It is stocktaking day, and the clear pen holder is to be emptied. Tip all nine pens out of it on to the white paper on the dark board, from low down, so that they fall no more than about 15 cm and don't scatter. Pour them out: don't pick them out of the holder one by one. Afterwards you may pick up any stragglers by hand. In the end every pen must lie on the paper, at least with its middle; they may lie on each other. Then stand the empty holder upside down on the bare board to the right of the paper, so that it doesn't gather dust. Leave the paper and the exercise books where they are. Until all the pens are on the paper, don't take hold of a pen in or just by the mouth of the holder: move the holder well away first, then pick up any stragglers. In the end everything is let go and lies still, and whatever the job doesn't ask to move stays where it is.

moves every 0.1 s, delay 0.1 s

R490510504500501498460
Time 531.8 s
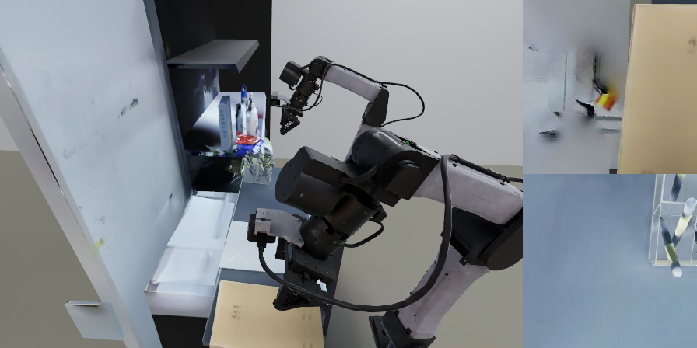C530 R516598499456590499505503600094 L505596324451587504507500600094

R480521509500502496460
R474528512500502494460
R470532514500503494472
R469530515500504495482
R471527514501504495495
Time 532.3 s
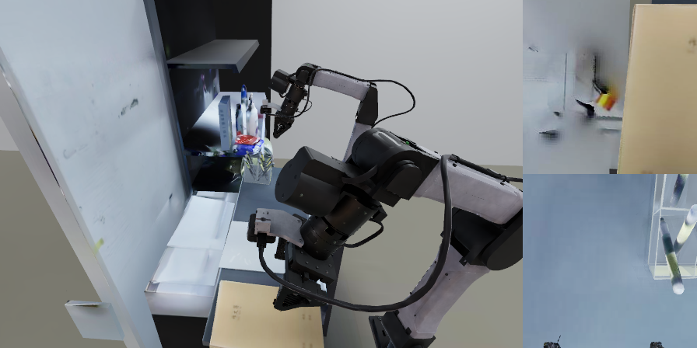C530 R509607502463593498506504600030 L505596324451587504507500600094

R471528514501504494500
R471530515501504493500
R472527515501504494500
R471525515502504493500
R471521514503504494500
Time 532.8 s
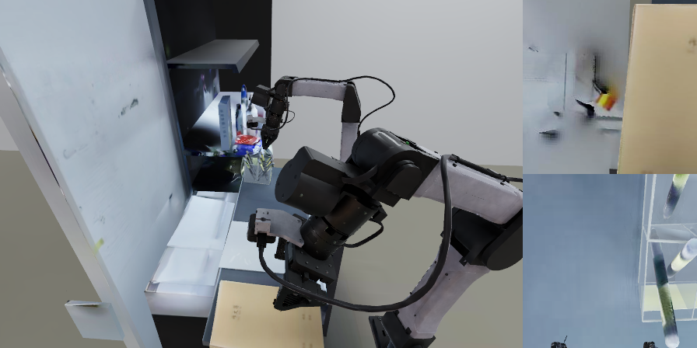C530 R499621506475597498510504599028 L505596324451587504507500600094

R473518513503504494500
R482513509502503495500
R487510507502503495500
R490509505502503494500
R491509504502502493500
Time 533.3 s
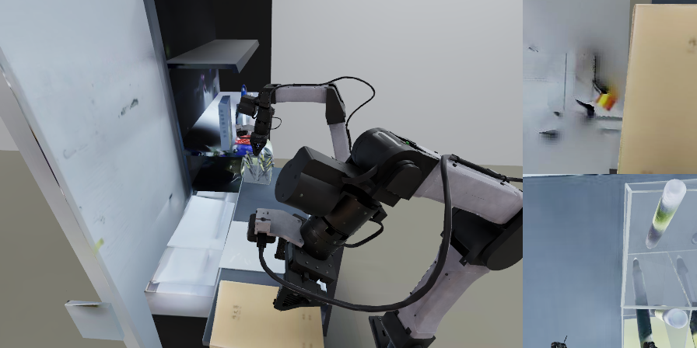C530 R490630511483599501513501599028 L505596324451587504507500600094

R495511502502502492500
R499509501501502491500
R502507501501502491500
R504504500500502492500
R507506499500502491500
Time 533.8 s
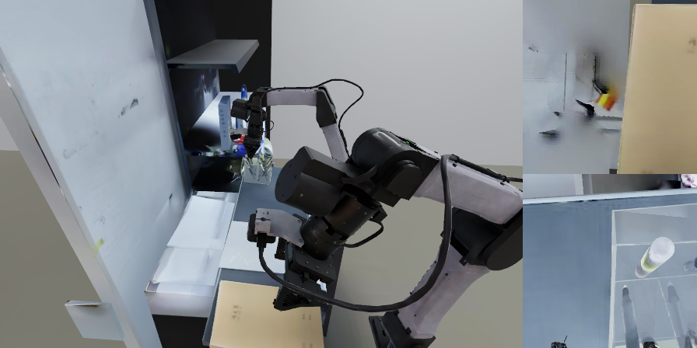C530 R485634513487599503515499599028 L505596324451587504507500600094

R508507498500501490500
R507507498501501490500
R508506498500501491500
R509503497500501492500
R510500498500501494500
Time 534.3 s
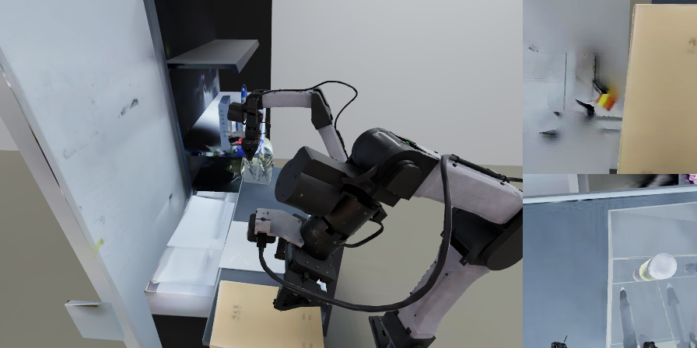C530 R484636513492600504516498599028 L505596324451587504507500600094

R509499498500501494500
R509500497500501494500
R509500497500501494500
R509501497500501494500
R509501497500500494500
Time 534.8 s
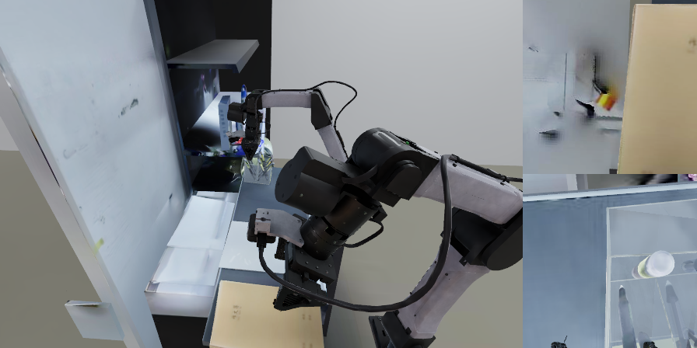C530 R484636513493600504516497599028 L505596324451587504507500600094

R509501497500500494500
R509501497500500495500
R509501497500500495500
R509501497500500495500
R509501497500500495500
R509501497500500494500
R508501497499500495500
R506500498499501496500
R504500499
R503500500
R503500500
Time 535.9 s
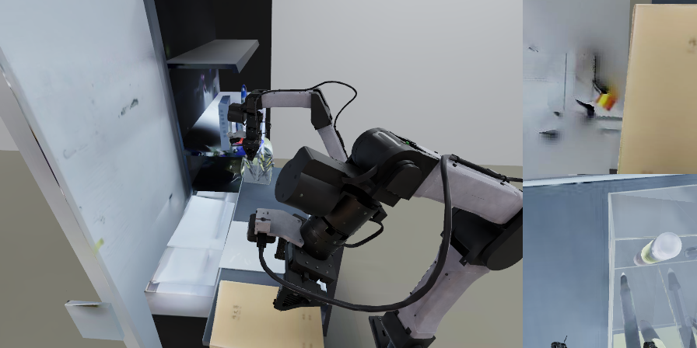C530 R486636513495600504516497599028 L505596324451587504507500600094

R502500500
R502508501
R502516502
R502523502
R501525503
R497519504
R495515504
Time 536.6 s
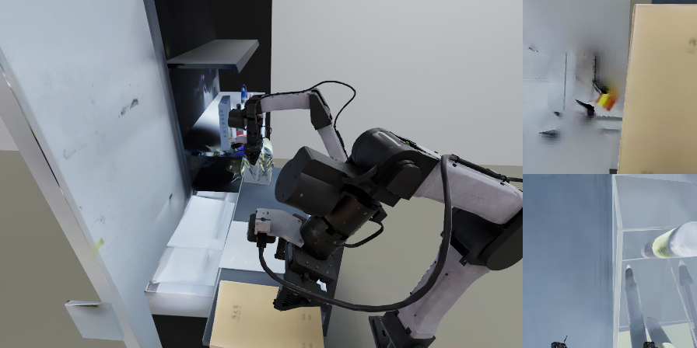C530 R488642512500600503516497599028 L505596324451587504507500600094

R495513504
R496513503
R496512503
R497510503
R497509503
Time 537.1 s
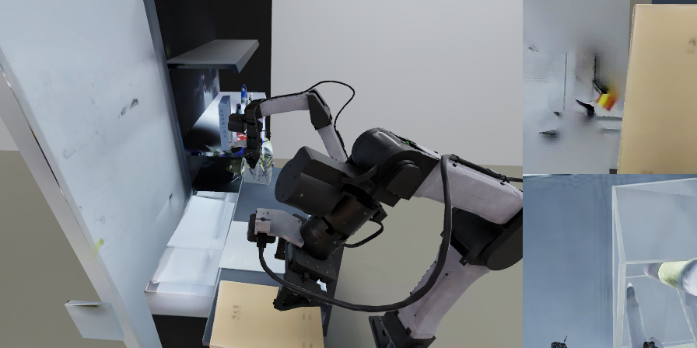C530 R487647512499600503516497599028 L505596324451587504507500600094

R497510503
R498509502
R499507502
R499505502
R499505502
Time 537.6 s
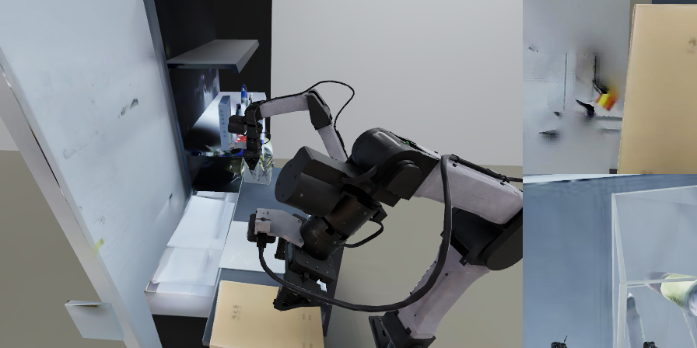C530 R487648513498600503516497599028 L505596324451587504507500600094

R499505502
R500505502
R500505502
R500505502
R500505502
R500505502
R500505501
R500505501
R500505502
R500505502500500500473
R500505502500500500473
R500505501500500500491
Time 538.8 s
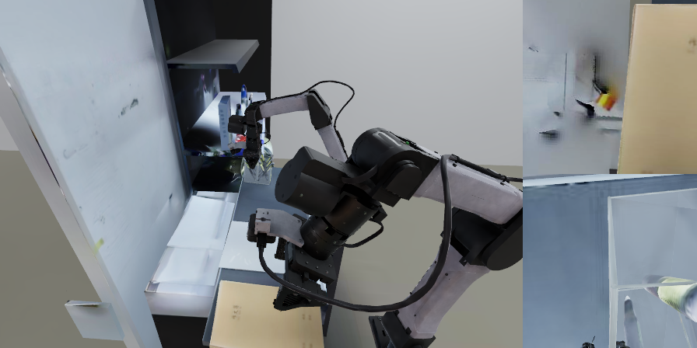C530 R486648513498600504516496599007 L505596324451587504507500600094

R500505501
R500505501
R500505501
R507493497501493500498
R514482492502485501498
R519479487503480502498
R520475484504477503498
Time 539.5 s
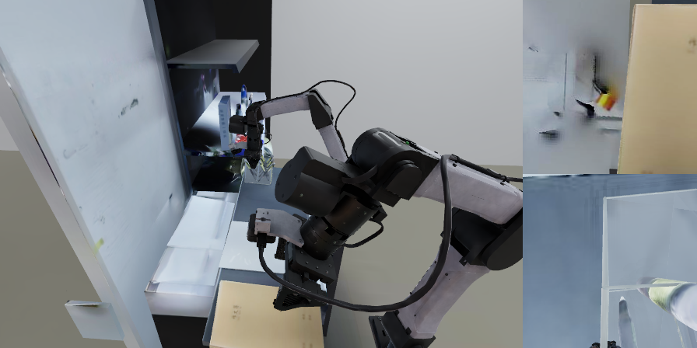C530 R488648512498600504511496599004 L505596324451587504507500600094

R518474481504477505498
R516474482504477507498
R517479483504478507498
R517482483504479507498
R516486483504480507498
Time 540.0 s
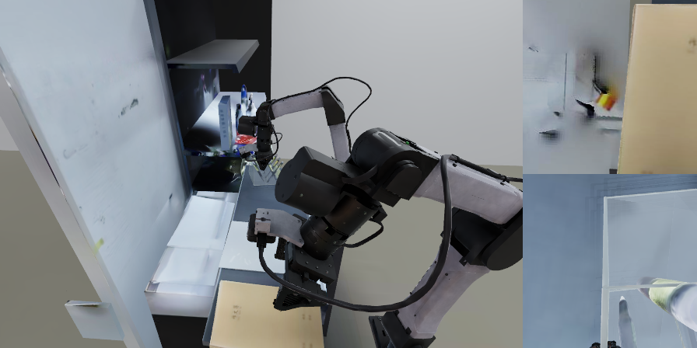C530 R499645504499600504485495599004 L505596324451587504507500600094

R516488483504480507498
R515491485503479507498
R515493486503479507498
R512496488503479507498
R509497490502480507498
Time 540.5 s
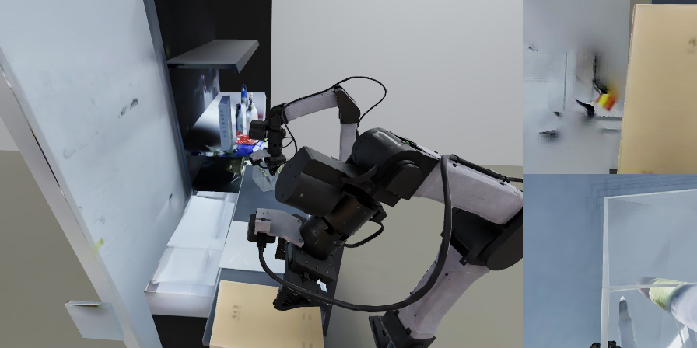C530 R511648496498600505460495592004 L505596324451587504507500600094

R503495493502483507498
R500495495501487507498
R500496494500489505498
R500497494499491504498
R502499494498491502498
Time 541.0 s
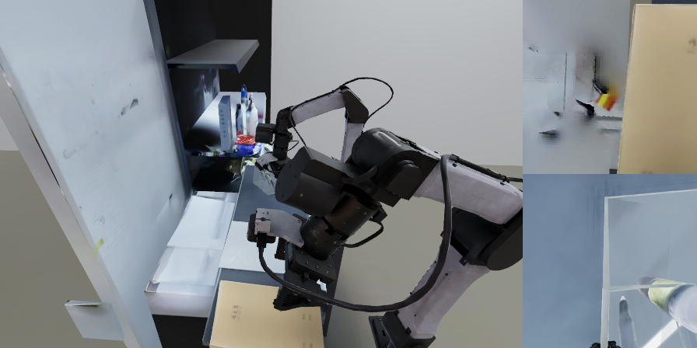C530 R513650495495600506449492586004 L505596324451587504507500600094

R502500494498493502498
R501502497499496501498
R501504499499499500498
R501505501499500499498
R501505501
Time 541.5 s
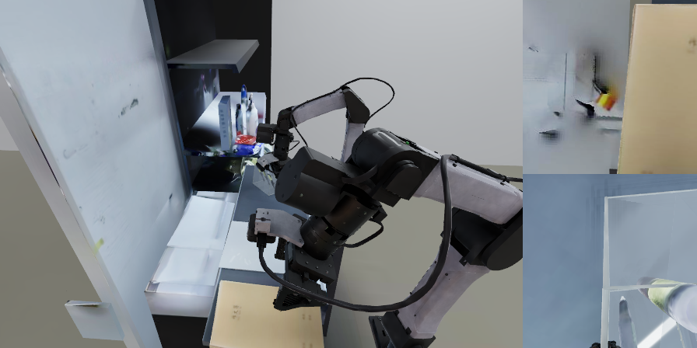C530 R514650494494600506446492584004 L505596324451587504507500600094

R500505500
R500505500
R500505500
R500505500
R500505499
R500505500
R500505499
R500505499
R500505499
R500505499
R500505499
R500505500
R502490499499500499526
R503475498499500499526
R503465498498502500518
R503455497497505500500
R507462497493512498500
R512471497490518496500
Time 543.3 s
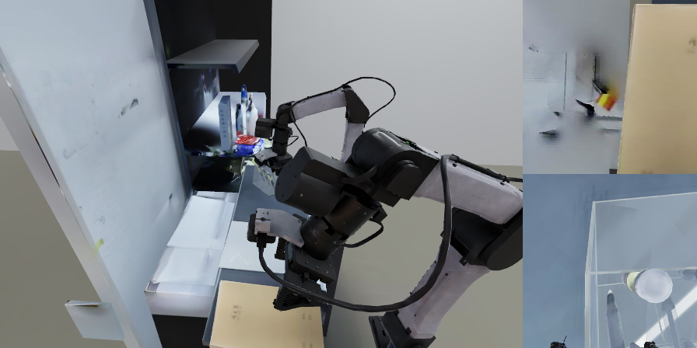C530 R512643494493600506447492585028 L505596324451587504507500600094

R516480497487523495500
R515483496485525494500
R514484496484526494500
R512482496485527495500
R514483495485527495500
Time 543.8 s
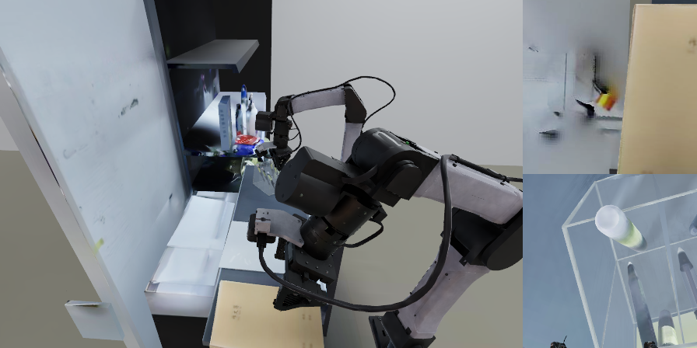C530 R514639497498600495471505596028 L505596324451587504507500600094

R515482495485527495500
R515482495485527495500
R514482496485527496500
R514482495485527496500
R514482495485527496500
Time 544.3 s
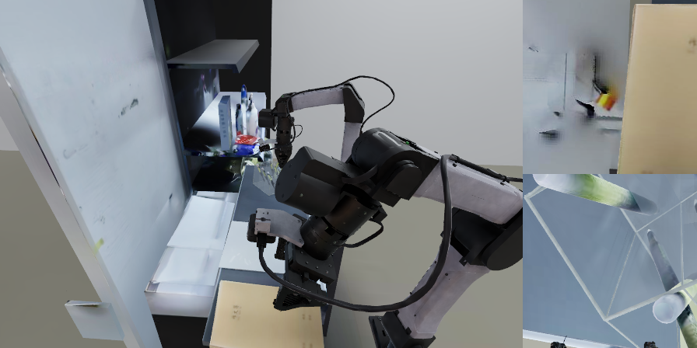C530 R518638499499598481504519598028 L505596324451587504507500600094

R516482495485527495500
R517483494485527495500
R518483494485527495500
R519484493485527495500
R520485492485527495500
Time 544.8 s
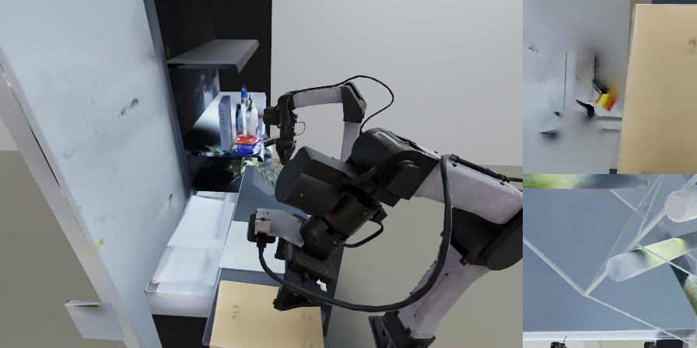C530 R520637503495595469536530588028 L505596324451587504507500600094

R521484491485527495500
R520483491485527496500
R519483491484527496500
R518483491484527496500
R517484491484527496500
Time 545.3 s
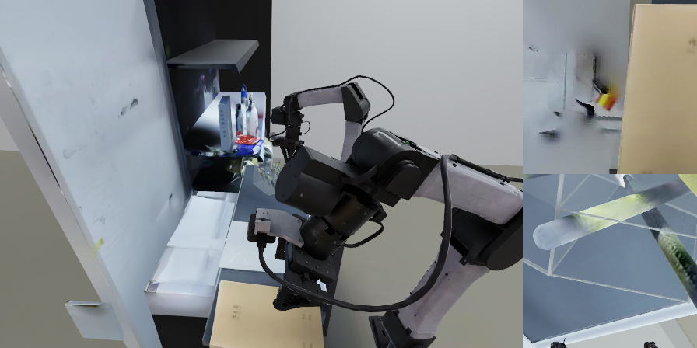C530 R525637506488591459564538567028 L505596324451587504507500600094

R517484490484527497500
R517484490484527497500
R515484490484527497500
R514484490484526497500
R513485490483526497500
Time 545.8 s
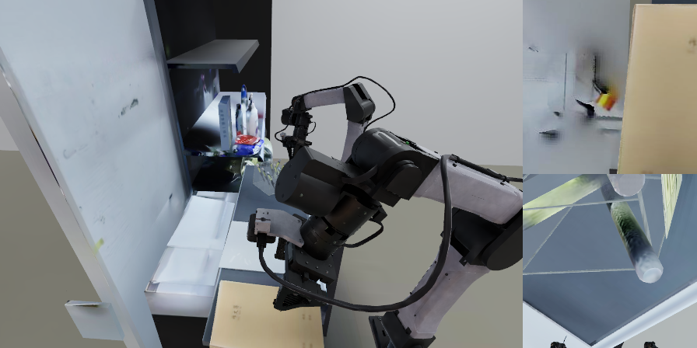C530 R530638509478585453583542537028 L505596324451587504507500600094

R512485490483526498500
R511485490483527498500
R510485490483526499500
R508485491483526499500
R507486491483526499500
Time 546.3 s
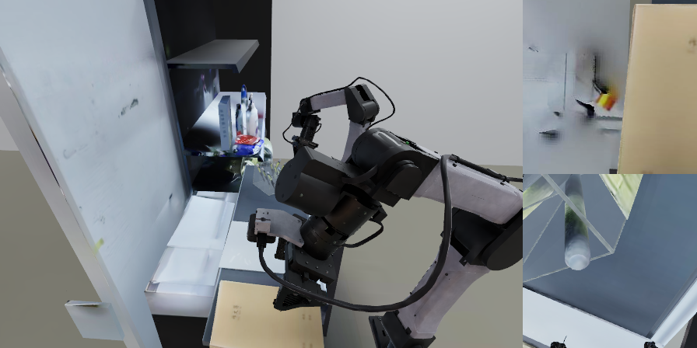C530 R535639511464578449591541498028 L505596324451587504507500600094

R505487492482526500500
R504488493483526500500
R502489494483526501500
R501489495483526502500
R499490496483525502500
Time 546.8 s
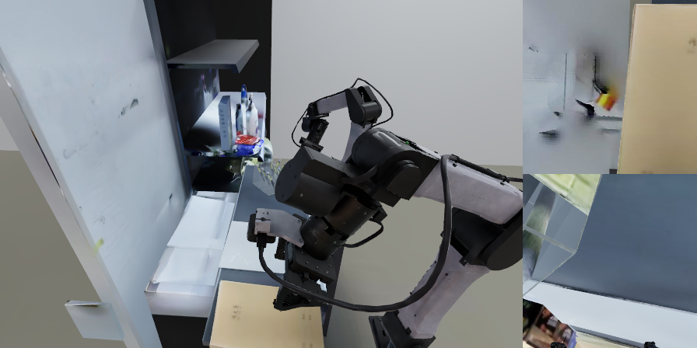C530 R539641510451570448587533463028 L505596324451587504507500600094

R498491497483525502500
R496492497483524503500
R495492498483524503500
R494489498487518503500
R493489498488516504500
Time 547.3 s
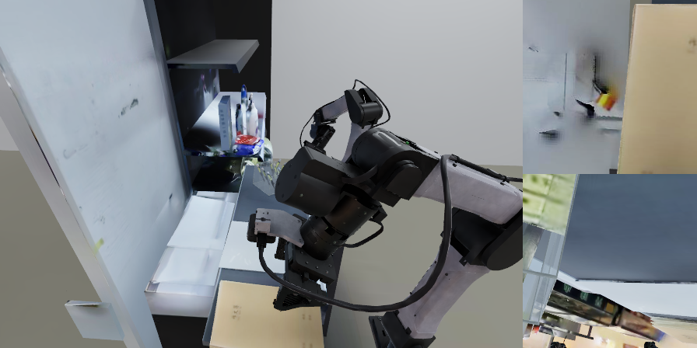C530 R541644510440562450575522438028 L505596324451587504507500600094

R493490498487515504500
R494492497486515504500
R493492498487514503500
R492492498488513503500
R493490499490510503500
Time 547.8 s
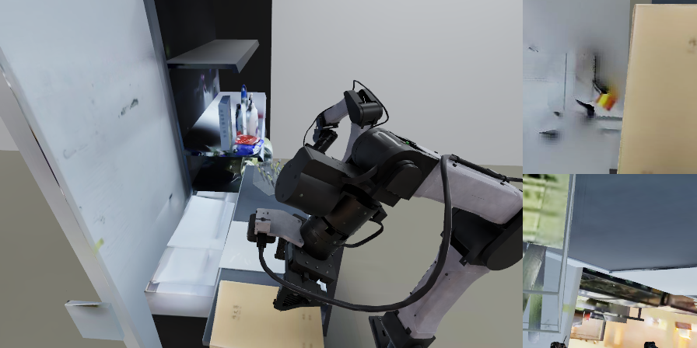C530 R540646510432556452565514425028 L505596324451587504507500600094

R494489499493507503500
R495487500495505503500
R496488499495504503500
R497488498495504503500
R497488498495504503500
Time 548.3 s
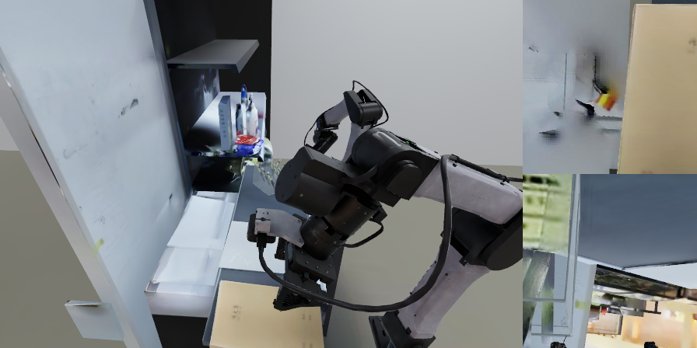C530 R540647510430554453561512422028 L505596324451587504507500600094

R497488498495504503500
R497488497495503503500
R497488497495503503500
R498489497496503502500
R498490497496502502500
R498490497496502501500
R498490497496502501500
R499490497496502501500
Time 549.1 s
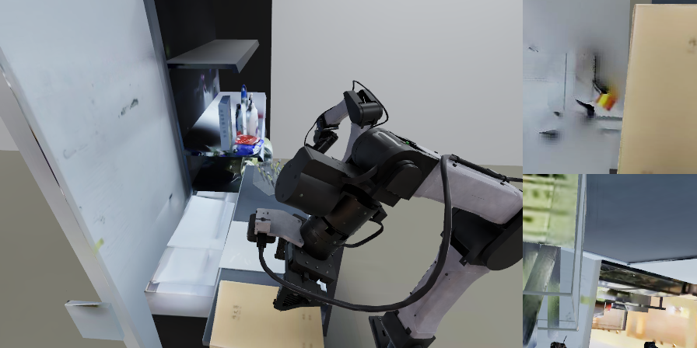C530 R539646510429553454560512421028 L505596324451587504507500600094

R499490497496502501500
R499490497496502501500
R498490497496502502500
R498490497496502502500
R499490497496502501500
R499491497496502501500
R491490495497502502500
R484490494498503504500
R477490493499503504500
R474489493500503505500
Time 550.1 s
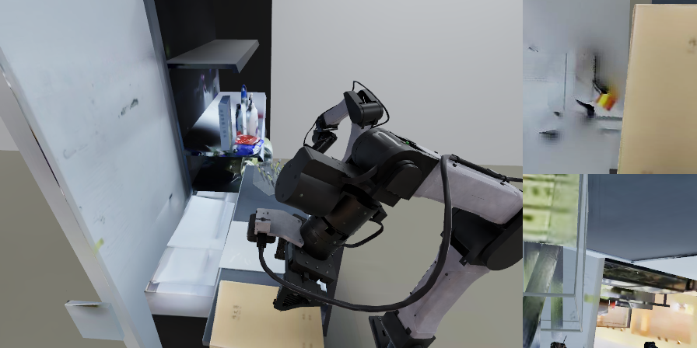C530 R537646509428552454559511420028 L505596324451587504507500600094

R473488495500503505500
R473488496499503505500
R473489495499503504500
R473490495499503504500
R476494495499503504500
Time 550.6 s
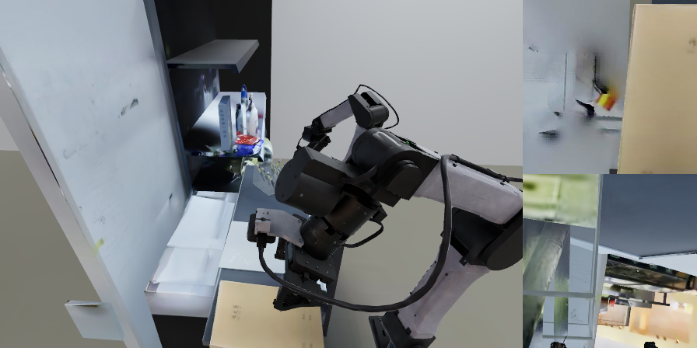C530 R529646506428552454559512421028 L505596324451587504507500600094

R479496496499503504500
R484495498499502504500
R488495500500502504500
R492496501501501504500
R494499498501501503500
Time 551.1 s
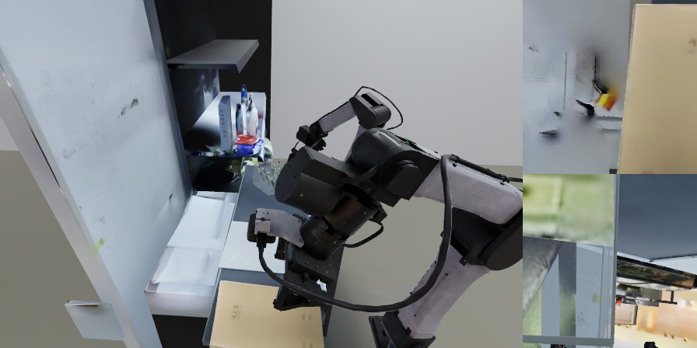C530 R524649504427551455558510419028 L505596324451587504507500600094

R495500498501500503500
R495498498501500503500
R496498499
R496499499501499502500
R497498499
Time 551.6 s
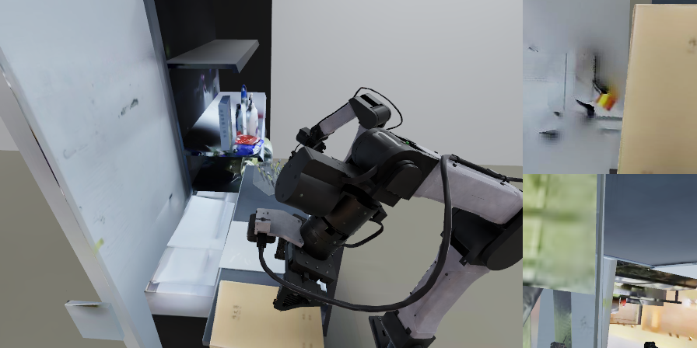C530 R523651503426551455557510418028 L505596324451587504507500600094

R497498499
R498498498
R498498498
R498498498
R498498498
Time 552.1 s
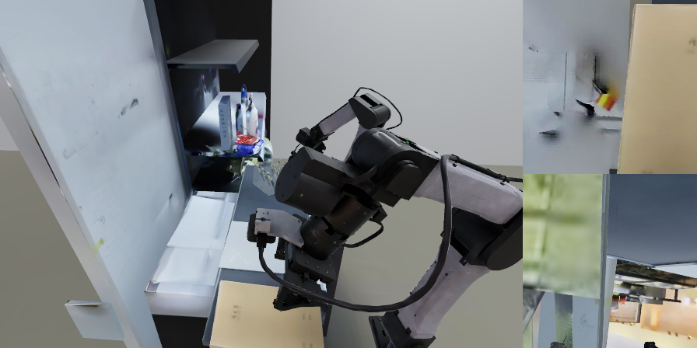C530 R523651503426550455557511418028 L505596324451587504507500600094

R498498498
R498497499
R499497500
R499497500
R499497500
R498497500
R498497500
R498497500
R499497500500500501472
R499497500500500501472
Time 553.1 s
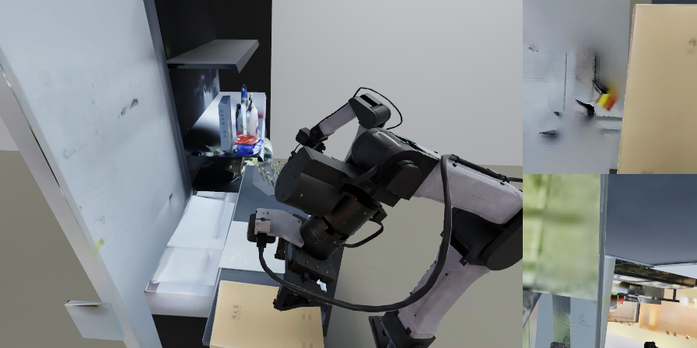C530 R523651503426550455557511419019 L505596324451587504507500600094

R499497500500500501490
R499498500
R499498500
R499498499
R497484498502496493498
R496471498503492486498
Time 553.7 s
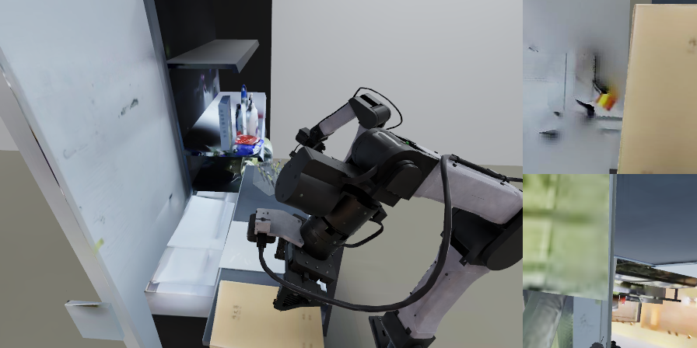C530 R523651503427551455557510419004 L505596324451587504507500600094

R493459498505489481498
R494454496506487479498
R497457490507486478498
R501461485507485477498
R502467483509485478498
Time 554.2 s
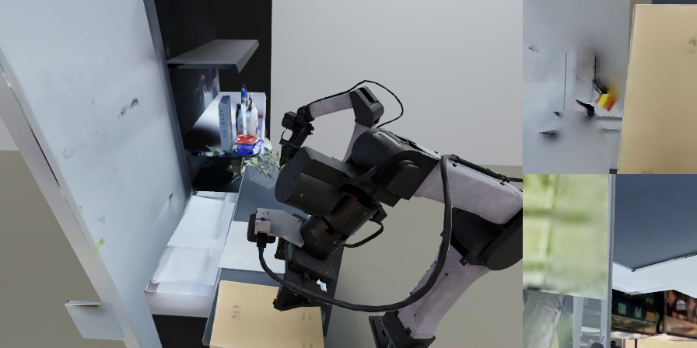C530 R516638503446569451570503428004 L505596324451587504507500600094

R503470483511485479498
R502475481513485481498
R502478481514486482498
R503483484514488485498
R505487489512491489498
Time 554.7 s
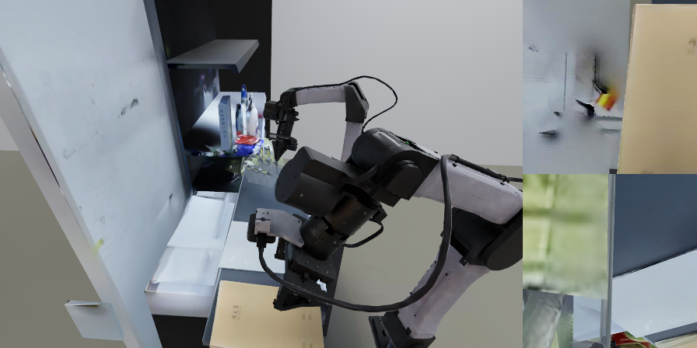C530 R511629494476586455585496448004 L505596324451587504507500600094

R507489494511494491498
R506489497509495493498
R503489497508496495498
R502489497508496496498
R502489496508495497498
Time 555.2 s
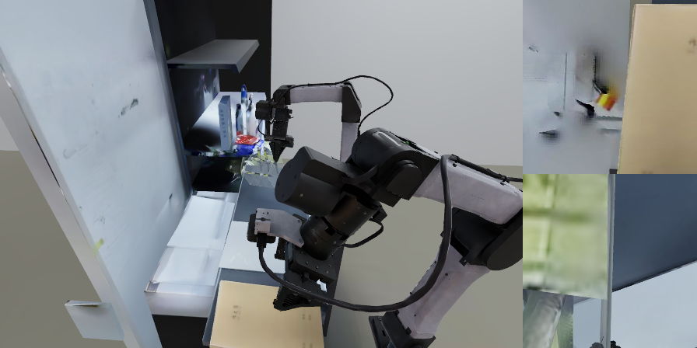C530 R511628491486591461588494454004 L505596324451587504507500600094

R502489496508496497498
R503489499506497498498
R504489502504499499498
R504489504503500499498
R504489503
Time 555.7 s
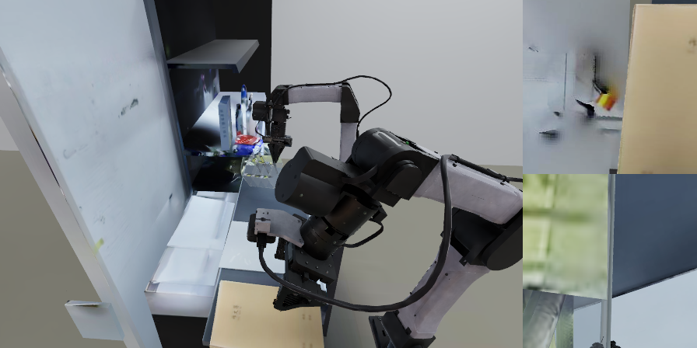C530 R510628489490593466590494458004 L505596324451587504507500600094

R503489503
R503489503
R503489503
R503489503
R503489503
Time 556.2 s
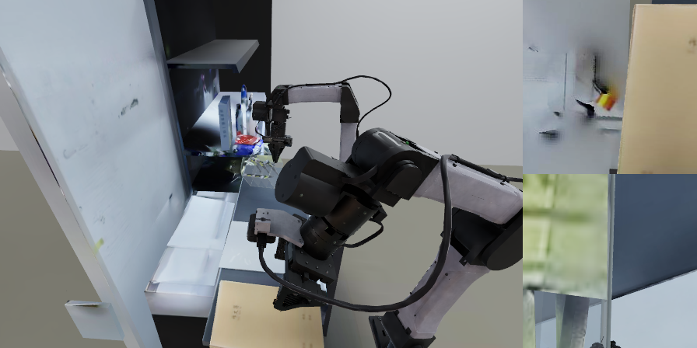C530 R510628489491594466590494458004 L505596324451587504507500600094

R503491502
R503495501
R503497501
R502497501
R501497501
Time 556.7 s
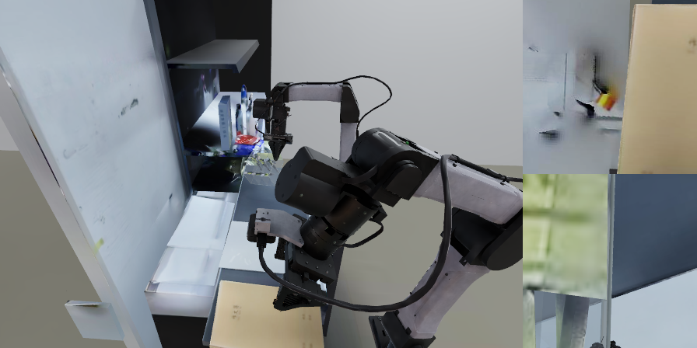C530 R511626490491594467590494458004 L505596324451587504507500600094

R500498500
R500498500
R500498500
R500498501
R500498501
R500498500
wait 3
R497499493507495501498
R493500485513490500498
R485501478518486503498
R479503478520485505498
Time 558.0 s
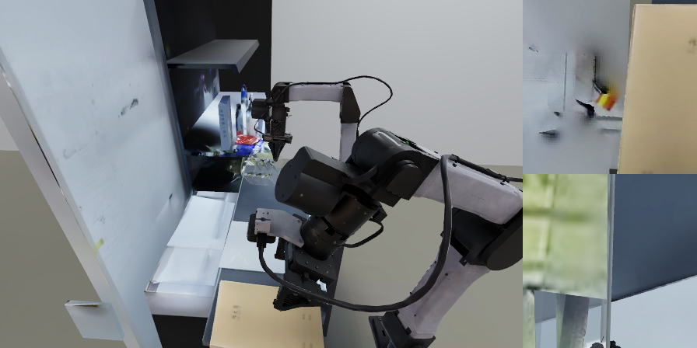C530 R510625486493596473593497464004 L505596324451587504507500600094

R477508481521487507498
R473509484522488509498
R472509483522488511498
R472509483522487512498
R471508483521486513498
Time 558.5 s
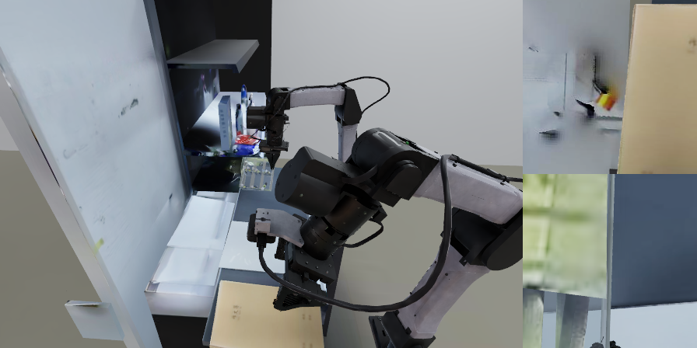C530 R506627473493600494599506487004 L505596324451587504507500600094

R469506483521484513498
R468505482521483512498
R467503481521482512498
R470500483520480510498
R474499486520479507498
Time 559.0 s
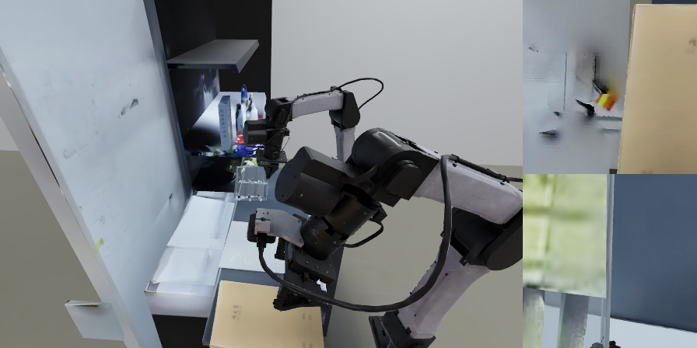C530 R501629462486598513598513513004 L505596324451587504507500600094

R475498488520479505498
R477498489521478504498
R477497489520477505498
R476496490519477506498
R473495490518477508498
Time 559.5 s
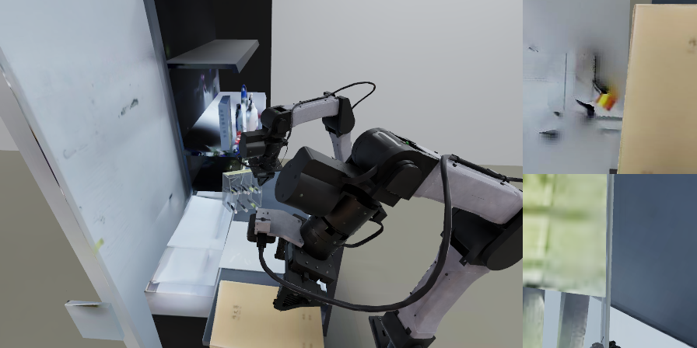C530 R494630452477594524590512541004 L505596324451587504507500600094

R469494489517477510498
R470494491515476510498
R471494492514475511498
R472491494513475512498
R473490496512475513498
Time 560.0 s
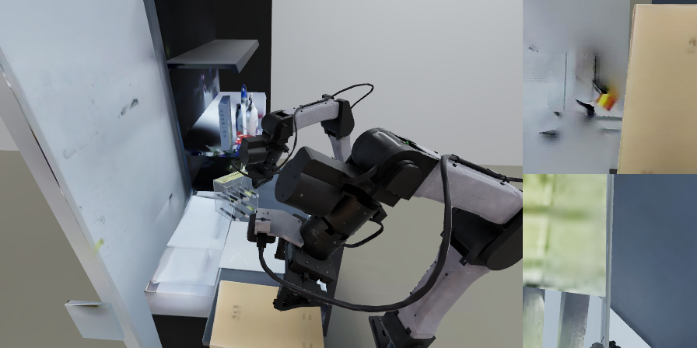C530 R490629447467590529574506567004 L505596324451587504507500600094

R476487497511475514498
R476481497509476517498
R480478496509480521498
R483479494509485524498
R489484493509492528498
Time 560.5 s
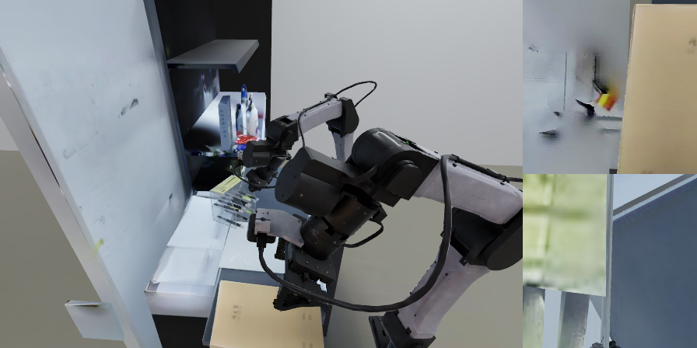C530 R488632446455585527552500586004 L505596324451587504507500600094

R493487492509498532498
R495486493509502535498
R495482494508504537498
R495477495506505538498
R497474498505507539498
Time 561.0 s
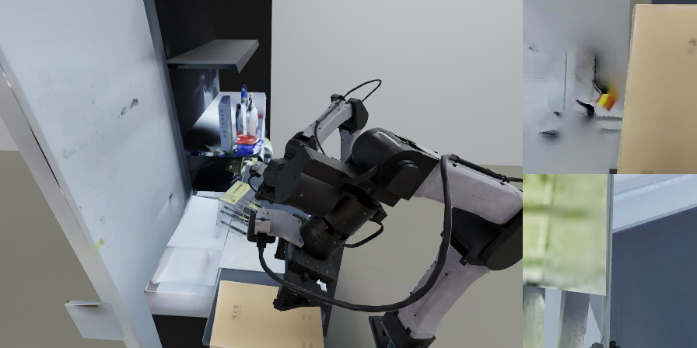C530 R493638442437570533542494591004 L505596324451587504507500600094

R499476498506507539498
R502479498506507538498
R504484499508506535498
R505488500509505533498
R501484502509506531498
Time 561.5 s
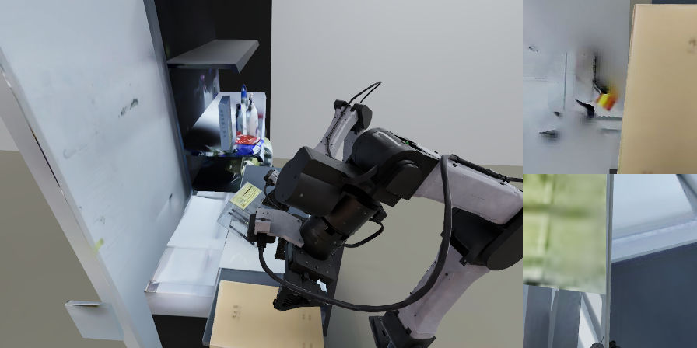C530 R498639439420546539541494591004 L505596324451587504507500600094

R498483504509507528498
R490469507505510525498
R486458510502512523498
R488453513502512519498
R491452514503513516498
